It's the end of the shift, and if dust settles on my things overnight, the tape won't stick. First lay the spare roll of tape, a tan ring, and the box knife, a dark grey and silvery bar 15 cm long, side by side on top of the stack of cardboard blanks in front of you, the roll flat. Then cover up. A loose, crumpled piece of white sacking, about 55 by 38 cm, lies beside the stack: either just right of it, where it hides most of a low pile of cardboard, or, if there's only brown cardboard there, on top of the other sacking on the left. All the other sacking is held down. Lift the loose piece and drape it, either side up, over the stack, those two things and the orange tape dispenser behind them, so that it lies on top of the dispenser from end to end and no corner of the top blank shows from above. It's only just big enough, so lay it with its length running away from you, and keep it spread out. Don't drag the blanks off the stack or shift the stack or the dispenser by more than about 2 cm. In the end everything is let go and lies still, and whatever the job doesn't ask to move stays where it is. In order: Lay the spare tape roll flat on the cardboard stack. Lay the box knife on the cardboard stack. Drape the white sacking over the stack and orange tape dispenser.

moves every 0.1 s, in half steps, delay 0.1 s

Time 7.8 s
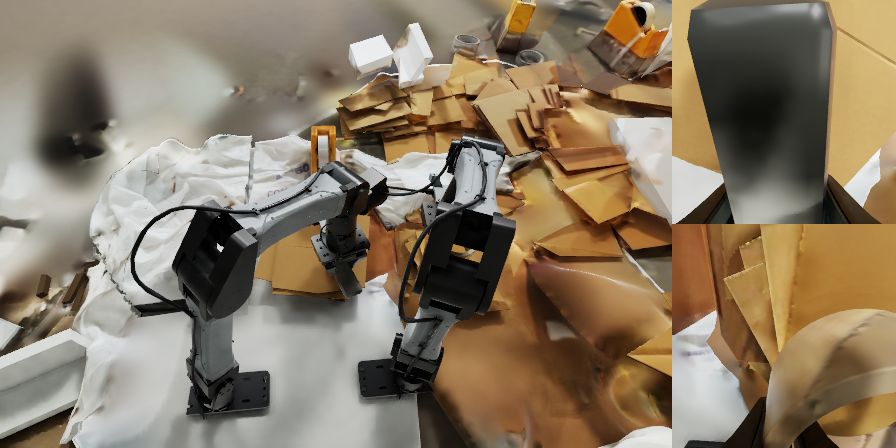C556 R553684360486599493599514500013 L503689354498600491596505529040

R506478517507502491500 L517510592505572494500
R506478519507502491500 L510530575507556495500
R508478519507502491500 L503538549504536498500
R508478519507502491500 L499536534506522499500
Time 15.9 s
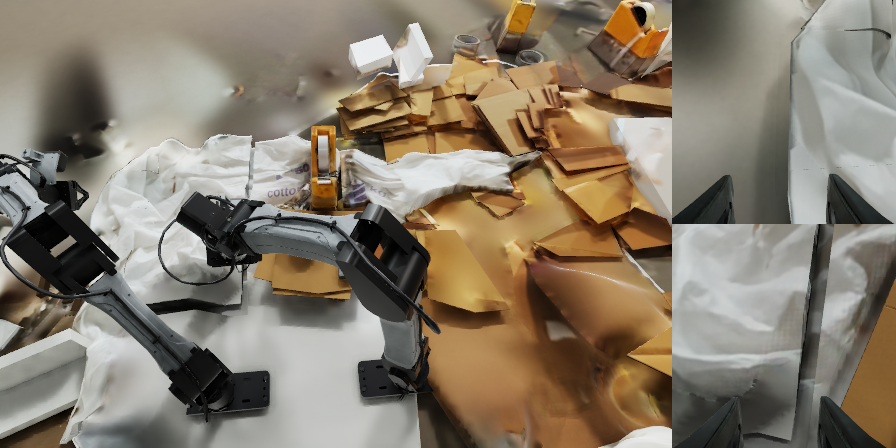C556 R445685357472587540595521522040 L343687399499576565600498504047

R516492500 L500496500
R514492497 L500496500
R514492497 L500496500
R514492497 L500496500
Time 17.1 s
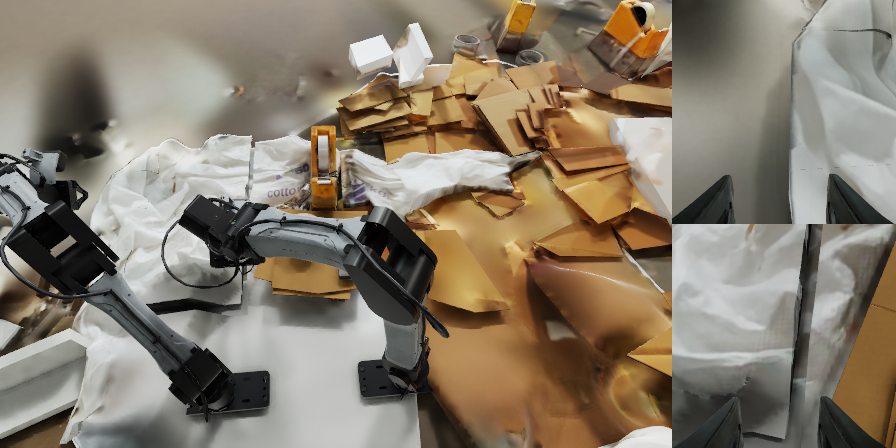C556 R447684357472586542596521520040 L343687399499576565600498504047

hold
R493520507504498504500 L506520523498502500500
R486540515507498509500 L510540545496504500500
R493546511506496505500 L509544549494504499500
R495554512506496501500 L516568564492506497500
R490558515508494501500 L521590568489506493500
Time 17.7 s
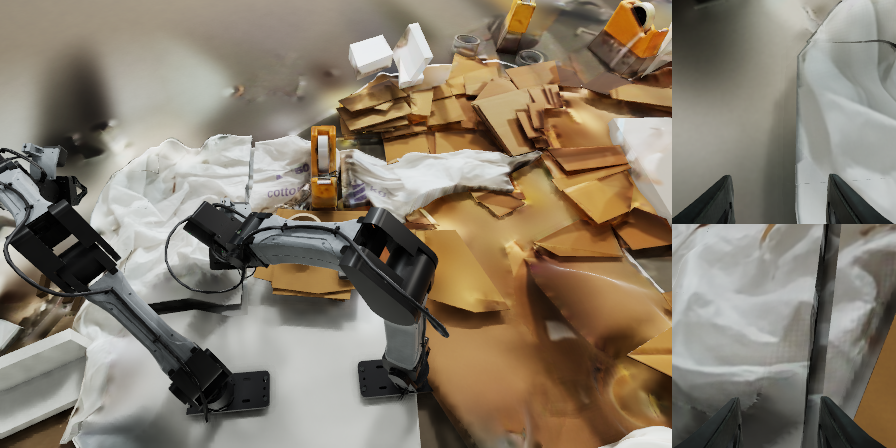C556 R444688359464581546593529522040 L343686404497575566600502503047

R495562514506496499500 L520594560489504491500
R501570512503496492500 L517592550489502493500
R503570512501496490500 L512580539490502495500
R503560512501498490500 L509568531492502495500
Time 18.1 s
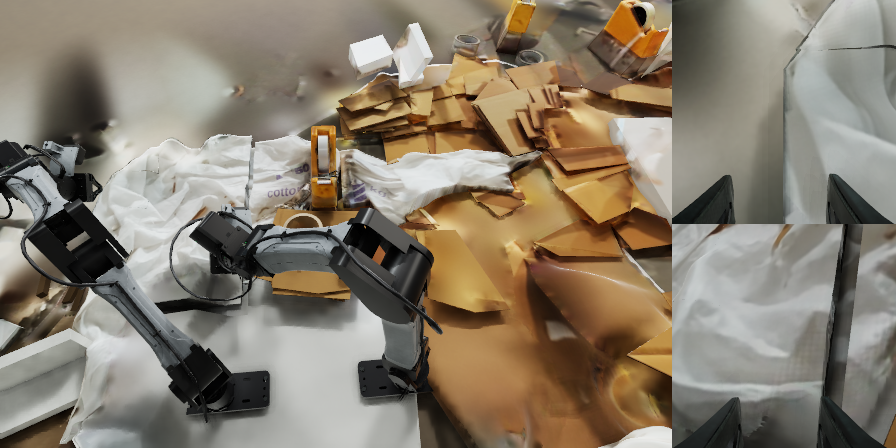C556 R441694360459577549591532525040 L344695411499577563600501501047

R505558511499498490500 L510568525495502493500
R505554511499498490500 L512568519495500493500
R507552511499498490500 L512568519495500493500
R509546509497500490500 L515566516493502493500
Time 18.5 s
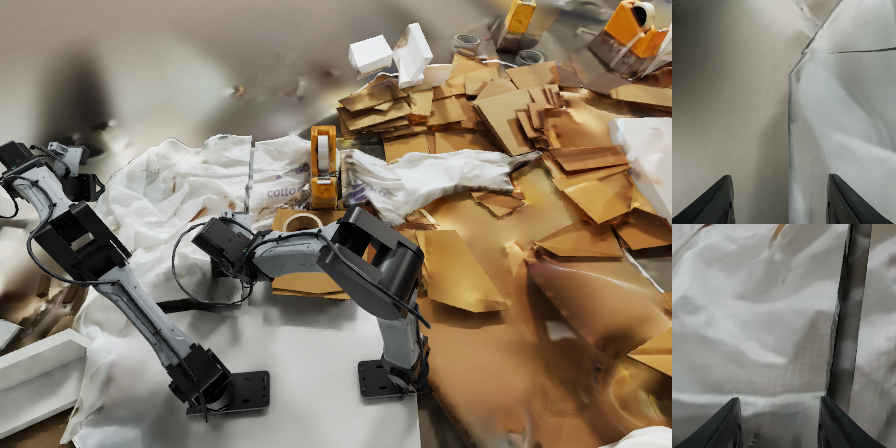C556 R440698361459576550591532526040 L343696414498577564600502501047

R509542509497500490500 L519574512491502491500
R507542511497500492500 L517578514491502491500
R505546511499500492500 L517578514493502491500
R507548509497500492500 L517580516493502491500
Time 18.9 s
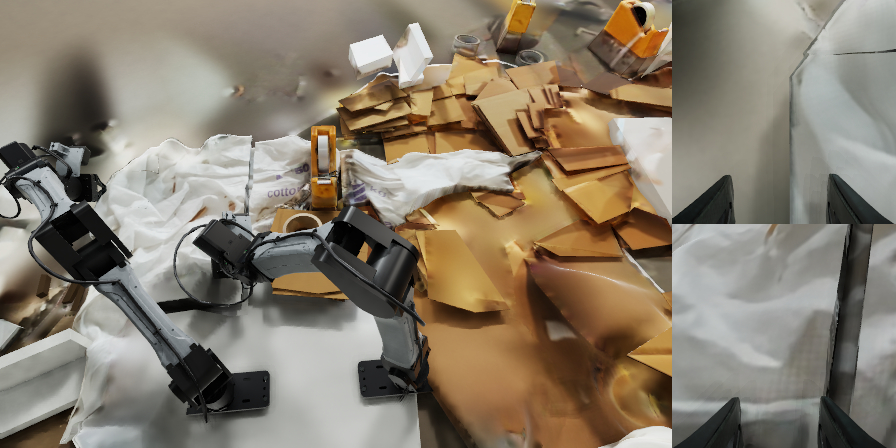C556 R440700362459576550591532526040 L343699414498577564600502501047

R509544507497500490500 L519574512493502491500
R509540507497500490500 L521574510491502491500
R511538507497498490500 L521572508491502489500
R511536507497498490500 L521570506491502489500
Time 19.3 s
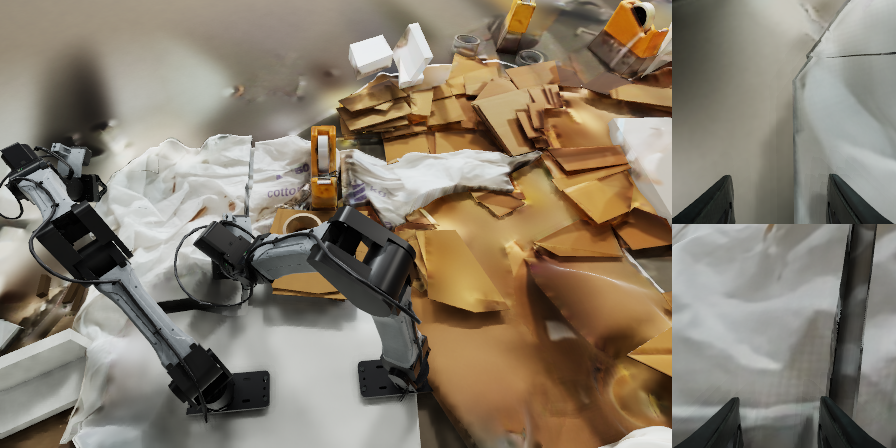C556 R440701362459576550591532526040 L343699415497576564600503501047

R512536505497498490500 L519570506491502491500
R512536505497500490500 L519570506491502491500
R510534503497500492500 L520564504491502491500
R510532503495500491500 L514544501493500493500
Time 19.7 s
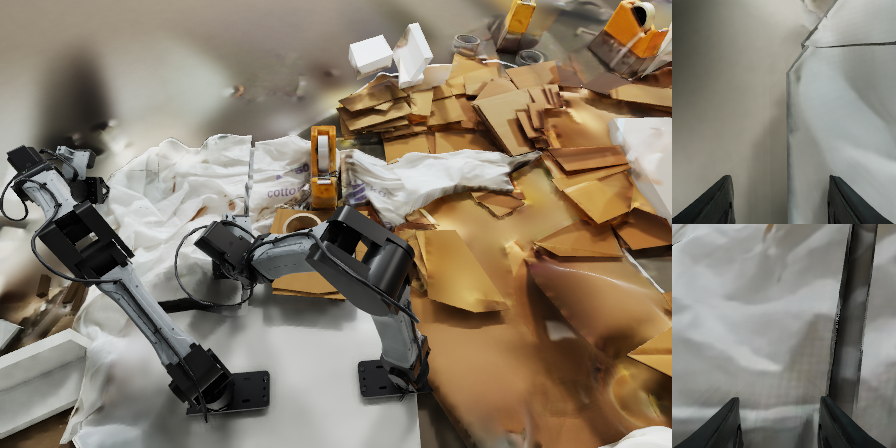C556 R439702363459576551591531526040 L345705416500578563600500500047

R512530501495500491500 L508520501
R512530501495500491500 L508518501
R512530501495500491500 L506516501
R512530501495500491500 L506516501
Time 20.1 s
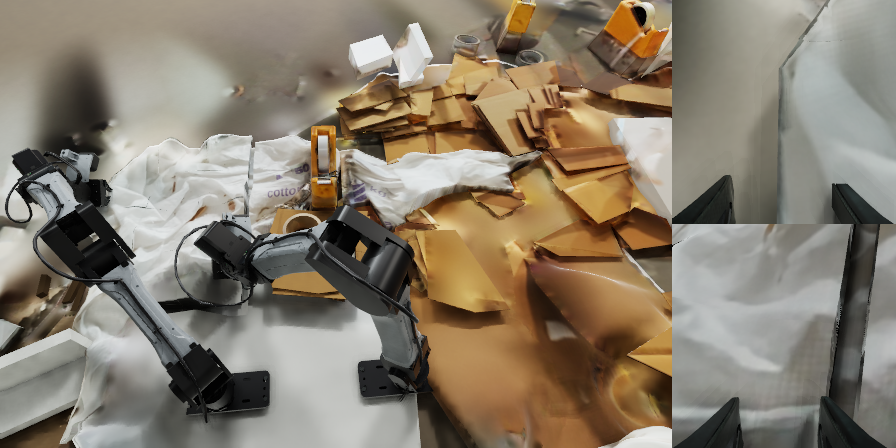C556 R439702363459576550591532527040 L345706416500578562600500501047

R512530501495500491500 L506514501
R512530501497500492500 L506514501
R512530501497500492500 L506514501
R512530501495502491500 L506514501
R512530501495502491500 L506514501
R512530501495502491500 L506512499
R512530501495502491500 L504512498
R512530501495502491500 L506512499
R512530501495502491500 L506512499
R512530501495502491500 L506514499
R512530501495502491500 L504512498
R512514501495502491500 L506512499
R512498501495502491500 L506512499
R516496504497502494500 L506512499
R520500502 L506512499
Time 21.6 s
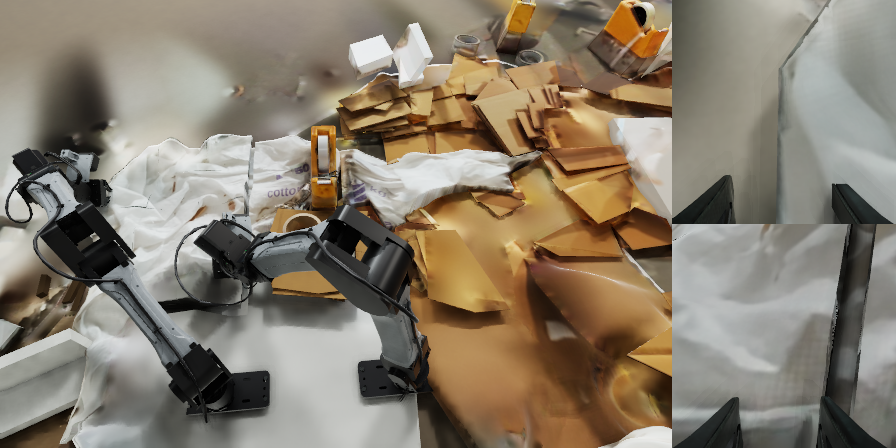C556 R441702363461577550592530526040 L345706416500578562600500501047

R516508502 L506514499
R514518497 L506512499
R513522495 L504514498
R513526495 L506514499
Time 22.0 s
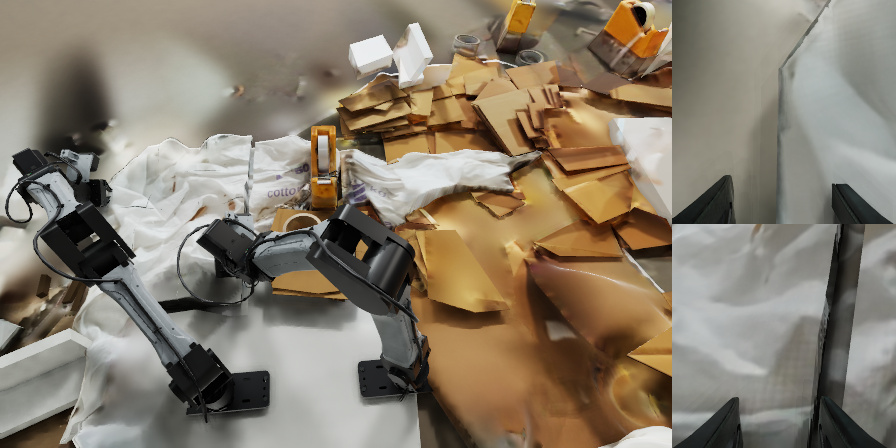C556 R441702364461577550592530526040 L345706416500578562600500501047

R513526495497500494500 L504512498
R515526495497500494500 L506512499
R515526495497500494500 L504512498
R515526495495500493500 L504512498
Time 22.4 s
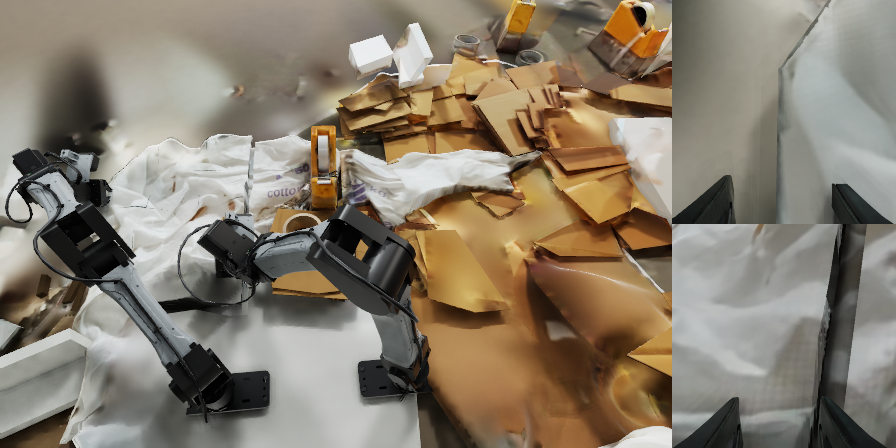C556 R441702364460576551591531526040 L345706416500578562600500501047

R515526495495500491500 L506512499
R515526495495500491500 L504512498
R515526495495500491500 L506512499
R515524495495500491500 L504512498
R515526495495500491500 L504512498
R515526495495500491500 L504512498
R515524495495500491500 L504512498
R515526495495500491500 L504512498
R515526495495500491500 L504512498
R513524495495500491460 L510512499498502498460
R511524493495500491460 L514512499498502498460
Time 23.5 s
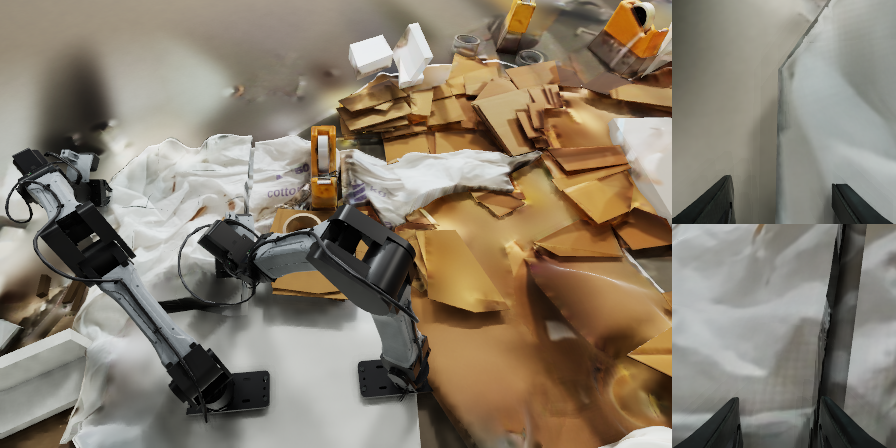C556 R441702364460576551592531526016 L347706417502578563600497500024

R509526491495498493485 L507512495498498502476
R499508490498496498493 L511512489496498500491
R499504490498496498493 L511512489494498497492
R499502490498496498493 L511512491494498497492
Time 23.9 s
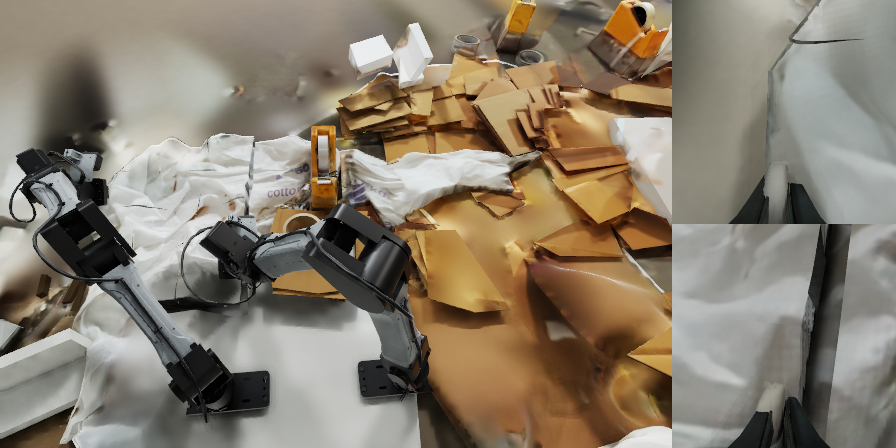C556 R442705364463578550593529524008 L346706417500577564600500500009

R497502490 L511512491494498497492
R499502490 L511512491494498497492
R497502490 L511512491494498497492
R499502492 L511512491494498495492
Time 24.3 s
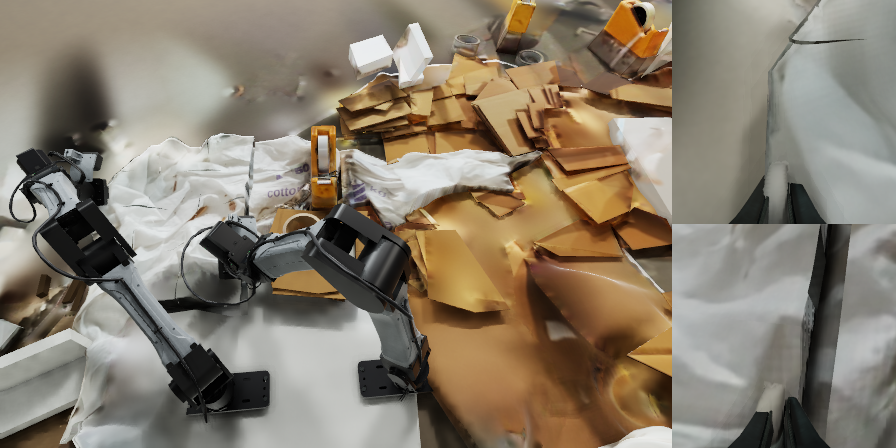C556 R442705364463578550593529524008 L346706417500577564600500500009

R499500494 L511512491494498495492
R498500496 L511512491494498497492
R498500496 L511512491494498497492
R498500496 L511512491494498495492
L511512491494498495492
L511512491494500495492
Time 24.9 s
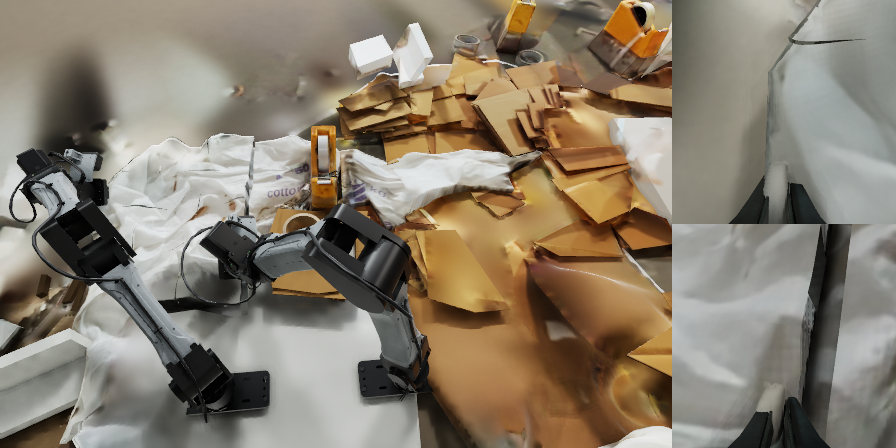C556 R442705364463578550593529525008 L346706417500577564600500500009

L511510491494498497492
L509510493
L509510491494498497492
R502494498500500500515 L511512491494498495492
R506490499500500500515 L511512491494498495492
R506486499502500502521 L511510491494498495492
R506482505501502506512 L511510491494498495492
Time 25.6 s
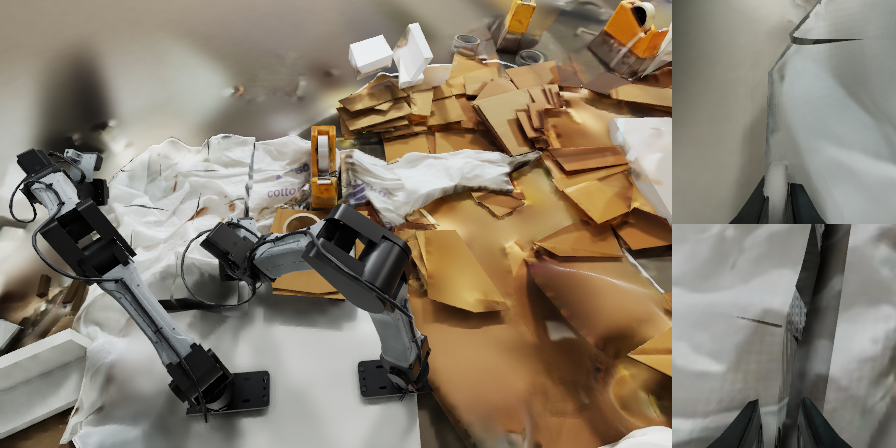C556 R443706363463579548592527527026 L346706417500577564600500500009

R508492505502504504506 L509510491494498497492
R508502505502506504500 L509510491494498497492
R510508505502508504500 L509510491494498497492
R512514505502508502500 L509510491494500495492
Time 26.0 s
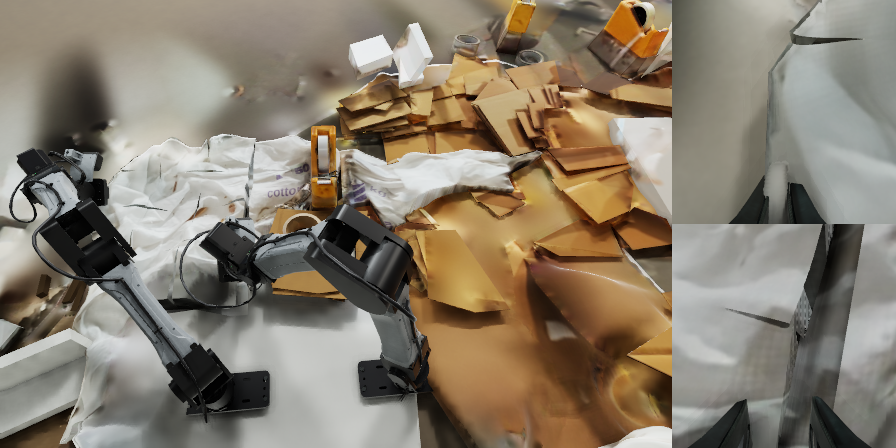C556 R442705362461579548592528529031 L346706417500577564600501500009

R511514507502508502500 L509510491494500495492
R513514507500508500500 L509508493
R513514507500508500500 L507508493
R512512505500508500500 L507508493
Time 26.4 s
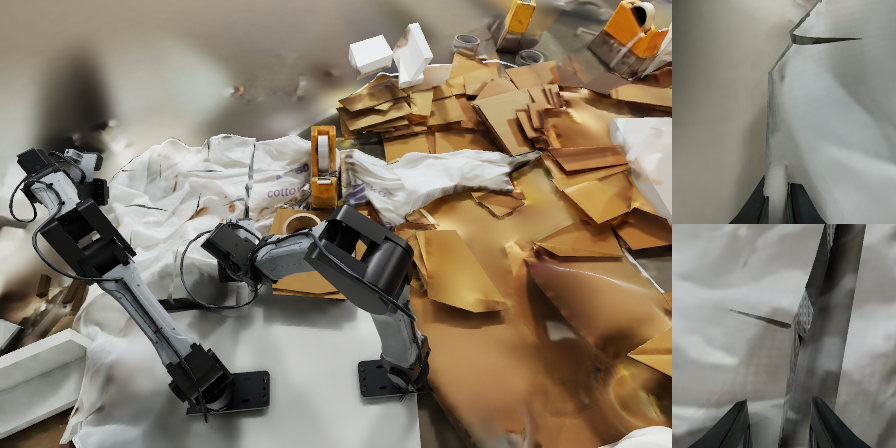C556 R442705362460578548591528529031 L346706417500577564600501500009

R512512505500508500500 L507508493
R513512507500508500500 L507508493
R512512505500508500500 L507508493
R512512505500508500500 L507508493
R512512505500508498500 L507508493
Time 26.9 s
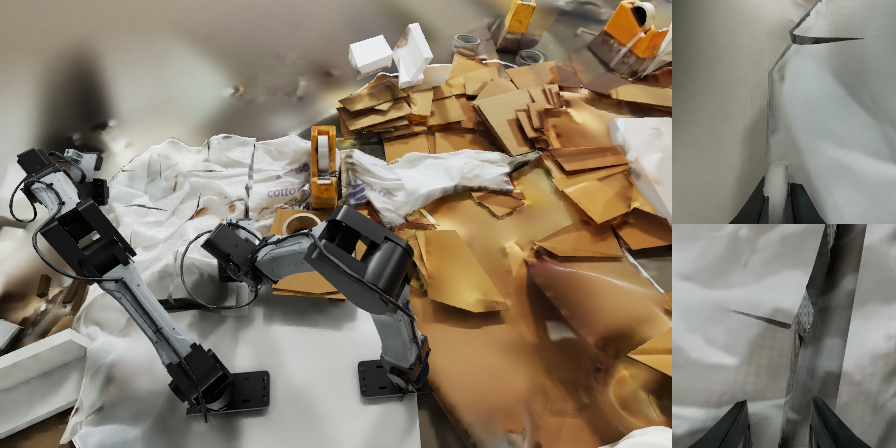C556 R442705362460578548591529529031 L346706417500577564600501500009

R512512505500508498500 L507508493
R512512505500508498500 L507508493
R514512505500508498500 L507508493
R512512503498508498500 L507508493
R512512503498506498500 L507508493
R512512503498506498500 L507508493
